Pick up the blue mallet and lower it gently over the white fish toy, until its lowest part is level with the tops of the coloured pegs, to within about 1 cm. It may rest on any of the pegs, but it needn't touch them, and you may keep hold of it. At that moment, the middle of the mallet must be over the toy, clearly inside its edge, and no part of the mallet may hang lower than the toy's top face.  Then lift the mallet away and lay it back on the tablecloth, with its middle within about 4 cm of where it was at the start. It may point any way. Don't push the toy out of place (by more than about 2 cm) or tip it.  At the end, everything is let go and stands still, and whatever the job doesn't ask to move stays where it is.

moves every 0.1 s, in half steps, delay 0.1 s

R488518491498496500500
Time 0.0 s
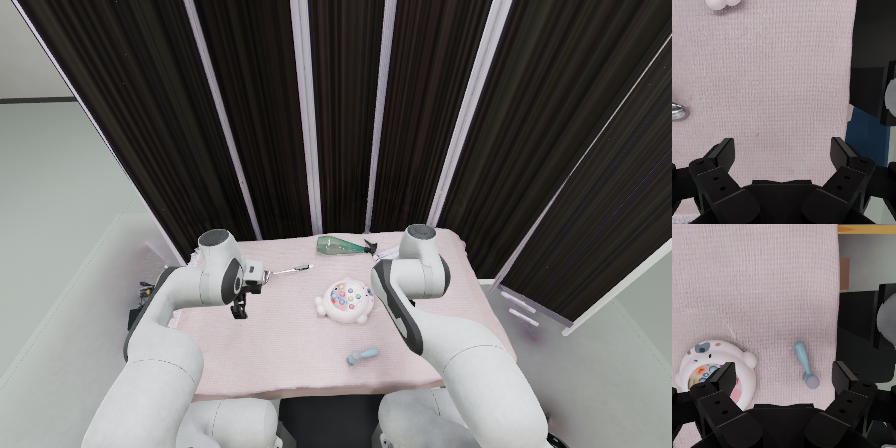C546 R552712365500600497503497400085e559626249 L425710361500600500507501400085e435625243

R475536483498492500500
R454570469496484500500
R444586465496480498500
R440602461494478498475
R442606465494478500475
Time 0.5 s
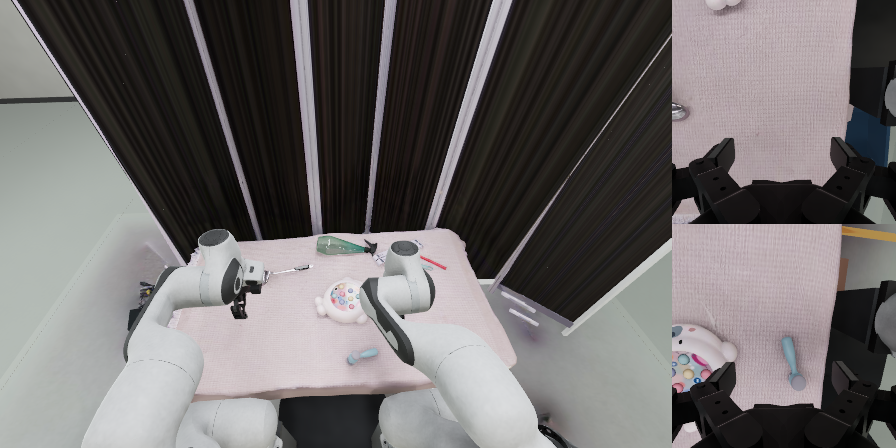C546 R543726358502600494516493402083e560625251 L425710361500600500507501400085e435625243

R448614469494478500479
R453616471496478500489
R463610480496478500500
R473604487494480500500
R486576497496488500500
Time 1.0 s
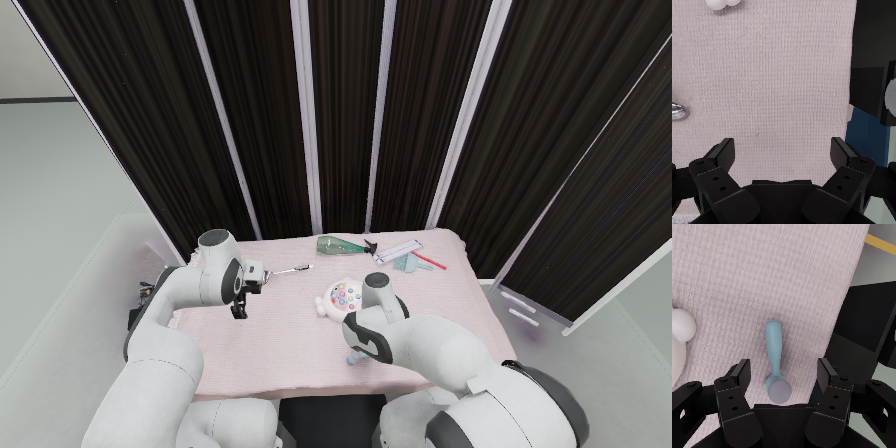C546 R532755350505599489536488407060e558619268 L425710361500600500507501400085e435625243

R494554500
R498518502
R500504500
hold
hold
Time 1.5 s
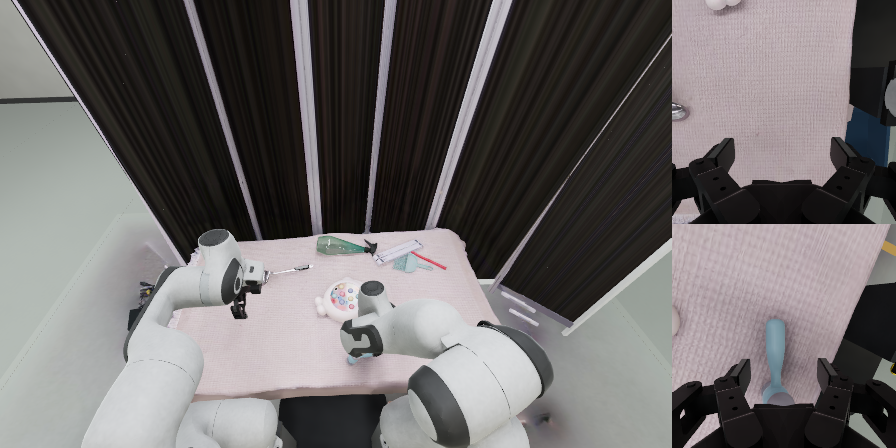C546 R530764350505599488539487409060e554618283 L425710361500600500507501400085e435625243

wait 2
R502518500
R502538500
R500564500
R500574502
R498566502
R500554504
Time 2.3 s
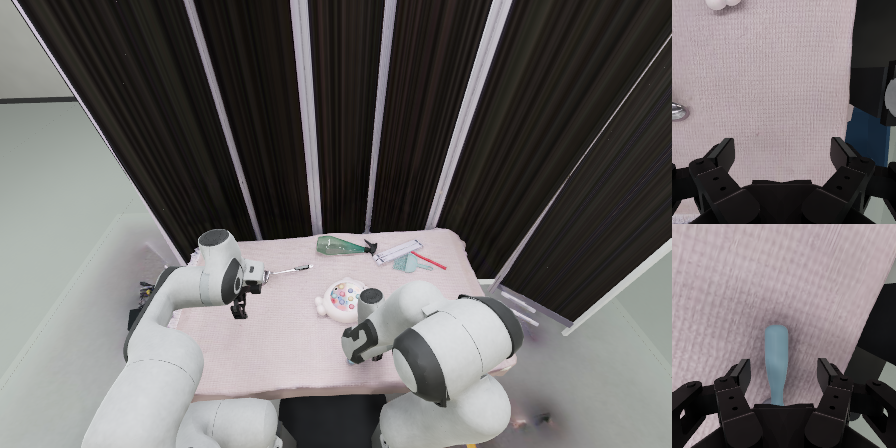C546 R531777349505599488539487409060e550619297 L425710361500600500507501400085e435625243

R498536504
R500528504
R500518504500498500460
R500512502500498500460
R500504502500500500460
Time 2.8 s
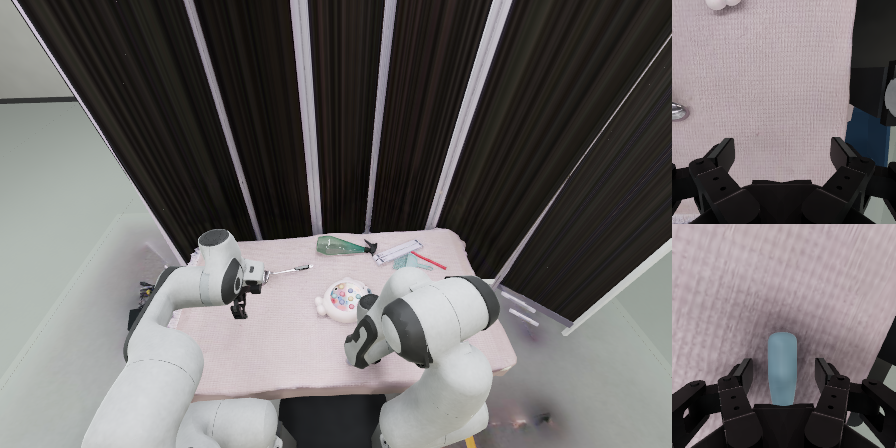C546 R530785350505599488540487409051e548622311 L425710361500600500507501400085e435625243

R500502500500500500460
R500502500500500500464
R500502500500500500474
R500502500500500500476
R500502500500500500476
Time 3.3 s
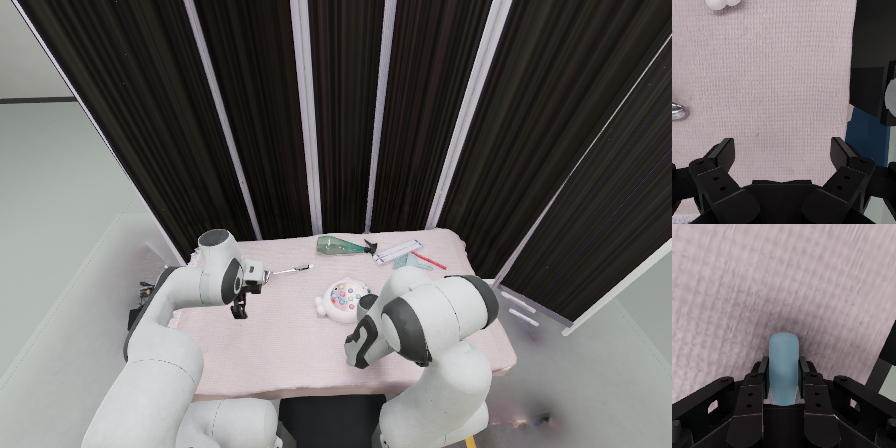C546 R530785350505599488540487409024e548622310 L425710361500600500507501400085e435625243

R500474500500500500476
R500448500
R497404512
R493382522
R483396563
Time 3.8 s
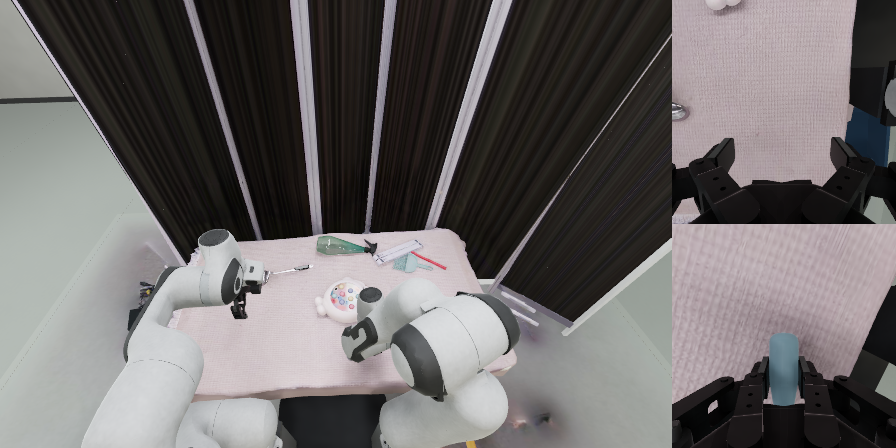C546 R530772352506599489539487409024e550619298 L425710361500600500507501400085e435625243

R473422597
R469470627
R469492631
R465502630
R463500630
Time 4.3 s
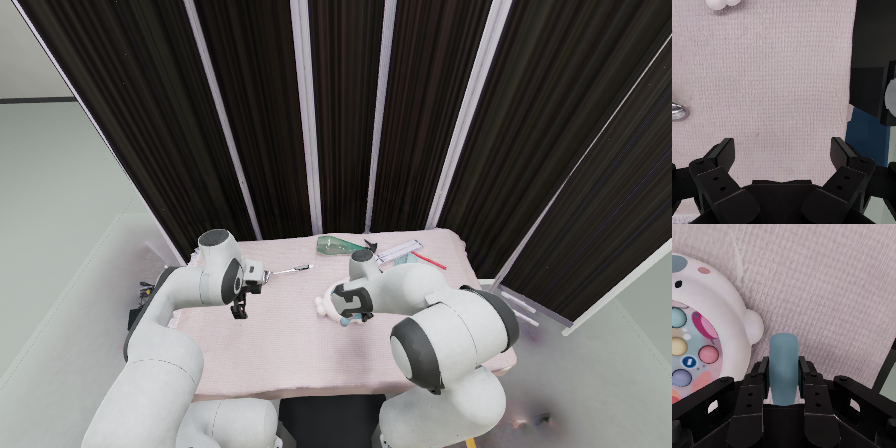C546 R523759379505599488540487409024e550620302 L425710361500600500507501400085e435625243

R467502624
R470510617
R478512583
R485508555
R493500520
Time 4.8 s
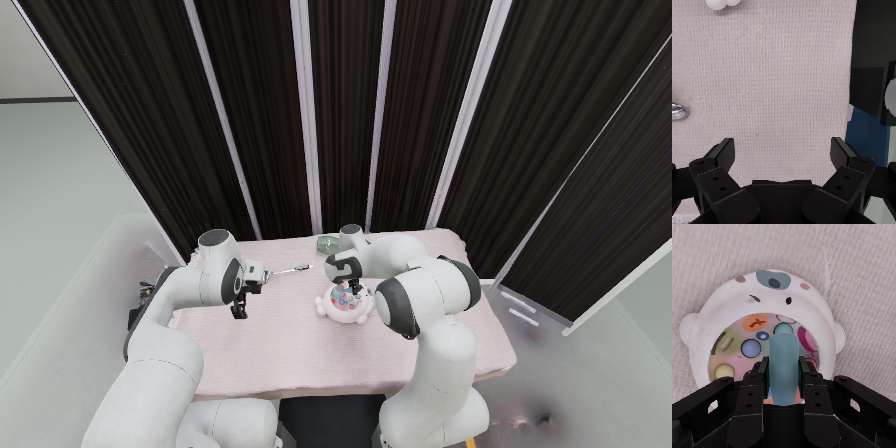C546 R516762407505599488540487409024e547629325 L425710361500600500507501400085e435625243

R496496504
R498496498
R500496498
R500494500
R500494498
R500496498
hold
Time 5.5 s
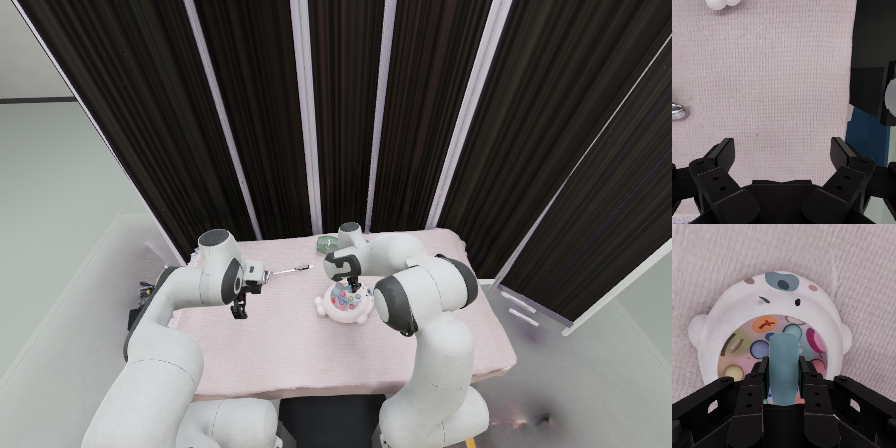C546 R515762409506599488539487409024e546630327 L425710361500600500507501400085e435625243

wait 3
R498510500
R498520500
R500532500
R500534502
R502526502
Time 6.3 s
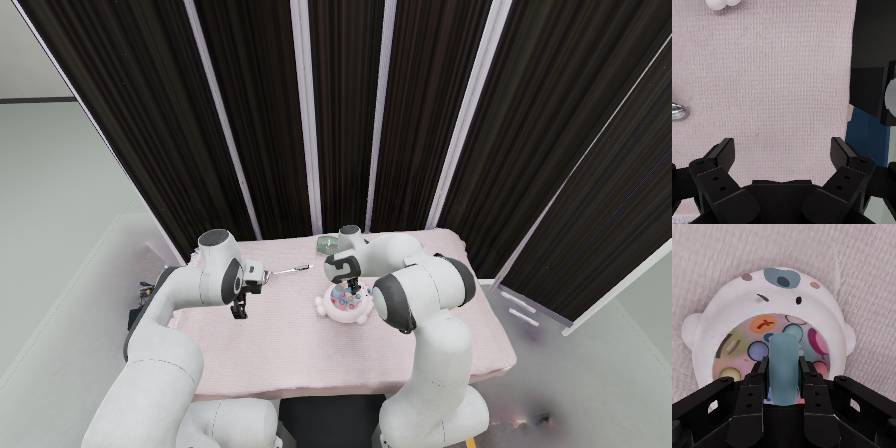C546 R515766408505599487540486409024e546631329 L425710361500600500507501400085e435625243

R502520502
R502512502
R500510502
R500506502
hold
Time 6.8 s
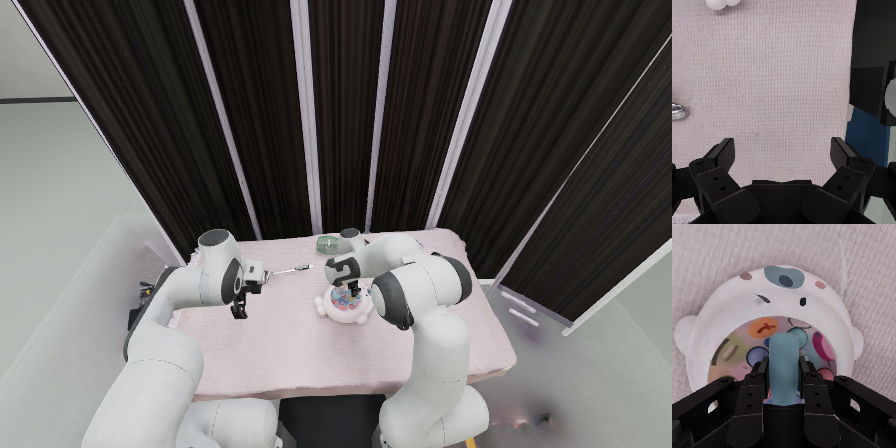C546 R515770408505599487540486409024e546633331 L425710361500600500507501400085e435625243

hold
hold
hold
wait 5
R502478496
R502456492
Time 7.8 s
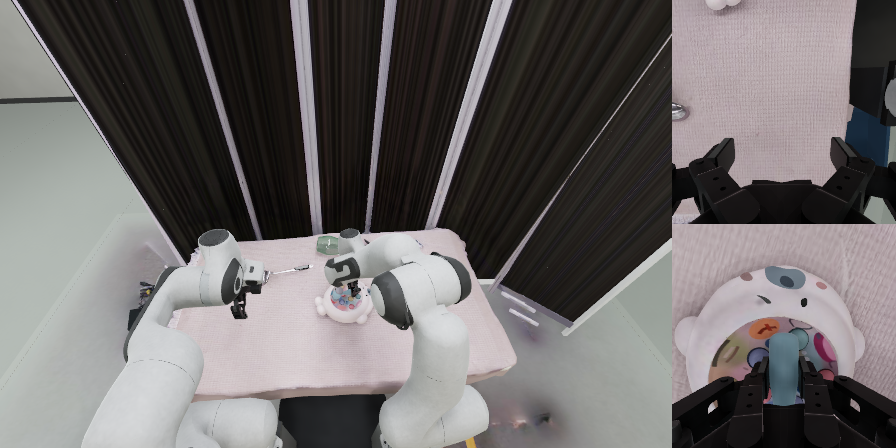C546 R515770409505599488540487409024e546632330 L425710361500600500507501400085e435625243

R512442455
R518446419
R528474385
R530492381
R531504379
